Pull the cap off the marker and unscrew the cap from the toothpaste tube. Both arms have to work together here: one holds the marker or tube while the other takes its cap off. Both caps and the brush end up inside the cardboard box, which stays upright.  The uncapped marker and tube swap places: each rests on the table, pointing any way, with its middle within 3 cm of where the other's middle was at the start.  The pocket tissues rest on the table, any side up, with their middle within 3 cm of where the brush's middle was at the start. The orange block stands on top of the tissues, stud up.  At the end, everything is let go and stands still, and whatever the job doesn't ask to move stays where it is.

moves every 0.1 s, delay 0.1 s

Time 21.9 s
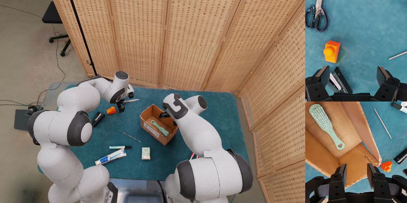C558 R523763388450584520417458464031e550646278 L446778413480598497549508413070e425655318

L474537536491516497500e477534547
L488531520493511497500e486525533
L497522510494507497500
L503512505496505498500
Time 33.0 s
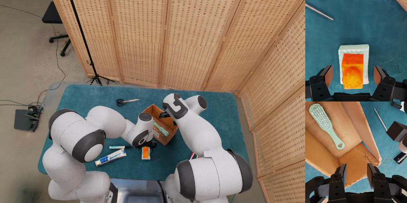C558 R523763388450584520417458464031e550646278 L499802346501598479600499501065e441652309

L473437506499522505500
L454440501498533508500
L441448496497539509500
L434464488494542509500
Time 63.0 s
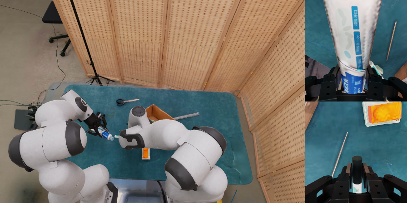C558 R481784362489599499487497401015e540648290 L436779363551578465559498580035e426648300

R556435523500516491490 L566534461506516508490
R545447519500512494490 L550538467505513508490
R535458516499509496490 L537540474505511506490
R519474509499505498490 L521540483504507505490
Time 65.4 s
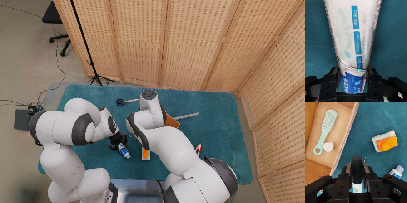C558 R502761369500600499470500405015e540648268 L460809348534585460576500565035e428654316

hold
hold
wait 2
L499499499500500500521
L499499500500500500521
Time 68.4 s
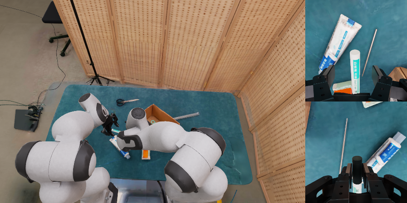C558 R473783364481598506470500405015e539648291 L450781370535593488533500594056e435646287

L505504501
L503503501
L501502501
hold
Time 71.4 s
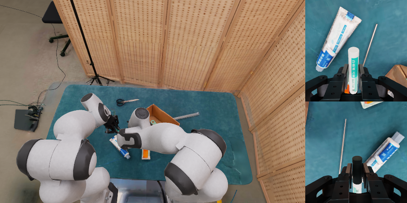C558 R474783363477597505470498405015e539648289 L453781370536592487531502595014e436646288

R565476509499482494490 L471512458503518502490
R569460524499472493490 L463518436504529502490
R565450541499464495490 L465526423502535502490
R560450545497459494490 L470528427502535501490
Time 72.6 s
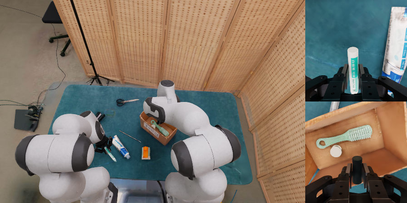C558 R520776385495599484556489418015e548648298 L438801342524592471574502567014e432647294

R503556498498495498490 L498521501502503499490
R502553495499497498490 L498518502502503499490
R502545493 L498515503502502500490
R502539493 L498513503503502500490
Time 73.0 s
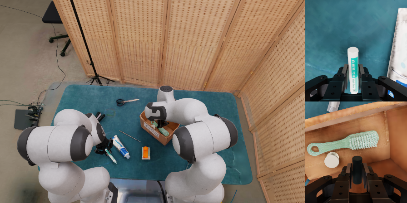C558 R521791384495598481561488422015e550651310 L438807341524592470575502566014e430648301

R503531495 L497510502503502500490
R503525496 L497507502503503500490
R503520496 L497505502502503500490
R503517497501501497490 L497503502503502500490
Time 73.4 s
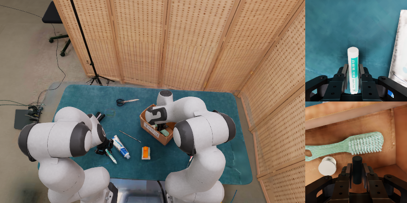C558 R520799383495598481562488422015e551654317 L438809342524592470575502566014e429649304

R503512497501501497490 L497503502503502500490
R503509497501501497490 L497503501503502500490
R503507497500501497490 L498503500
R503506498500501497490 L499502499
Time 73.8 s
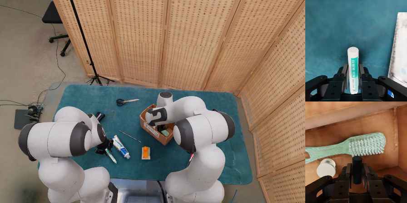C558 R520801383495598481562488422015e551655318 L438809342524593471576501565014e428649305

R503506498500501497490 L499501498
R503506498500501497490 L500501498
R502505498 L501500498
R501504498 L502500498
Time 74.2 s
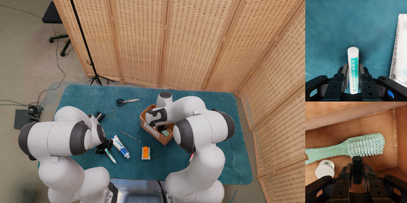C558 R521802382496598481561487422015e551655319 L437810342524593472576500565014e428649305

R501502499 L502499499
hold
hold
hold
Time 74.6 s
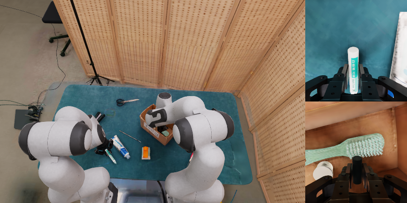C558 R521803382497598481561486422015e551655319 L438810342524593472576500565014e428649305

hold
hold
R500498500501500500514 L499498500500500500518
R500498500501500500513 L499498501500500500518
R500498500500500500513 L499498501500500500518
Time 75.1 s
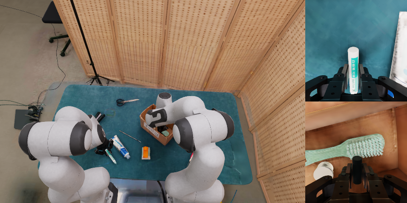C558 R521803382497598481561487422019e551655319 L438810342524593472576500565018e428649305

R500497499500500500506 L499497501500500500509
R501483502 L496485504
R501469505 L493472507
R501448508 L487449513
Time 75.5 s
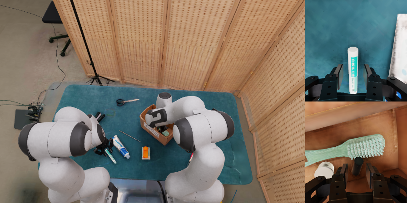C558 R521802383497598482561487422028e551655318 L437809343524593472576499565032e429649303

R501432510 L481429520
R499421512 L478427520
R499416513 L478434517
R499426510498498502500 L483456508498499503500
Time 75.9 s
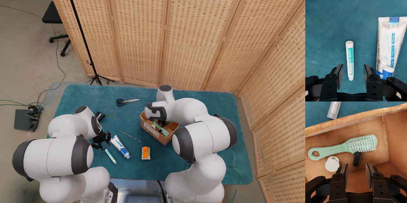C558 R522786386499598483559487421028e549651308 L435792349526593473577497564032e433646288

R499437508498498502500 L489477501497499503500
R498460503497498503500 L492491497496499503500
R497479500497498503500 L493498496495499502500
R496492498497498503500 L493500496495499502500
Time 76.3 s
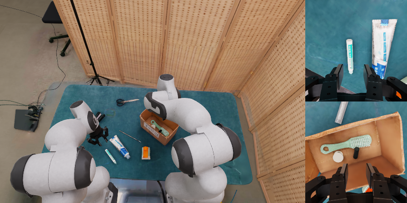C558 R523768390500599484559487420028e548648298 L433784351526593475577496564032e436646279

R496497497496498503500 L493500496495498502500
R496497497496498503500 L495500498496499501500
R496497497496498504500 L497500501
R496497499497498503500 L499500502
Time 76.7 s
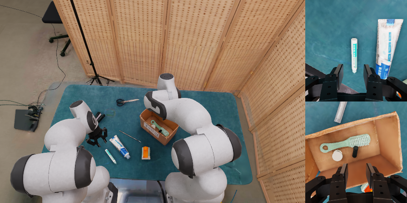C558 R523768389499599483559486421028e548648298 L431784349524593472576499564032e436646279

R497498501499498502500 L501501502
R498499502 L501501501
R498500501
hold
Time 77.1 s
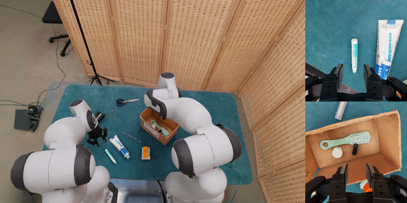C558 R522767389498598482561487422028e548648298 L431784350525593471576500565032e435646281

hold
hold
hold
hold
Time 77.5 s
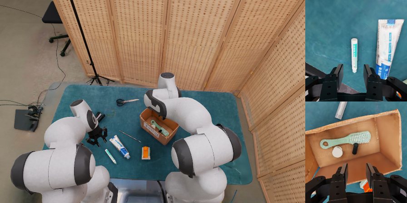C558 R522767389498598481561487422028e548648298 L431784350524592471577500564032e435646281

hold
hold
hold
hold
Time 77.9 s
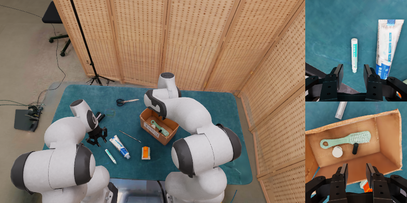C558 R522767389498598481561487422028e548648298 L431784350524592471576500564032e435646281

hold
hold
hold
hold
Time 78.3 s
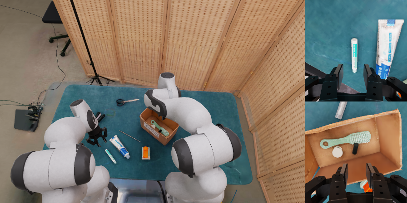C558 R522767389498598481561487422028e548648298 L431784350524592471576500564032e435646281

done
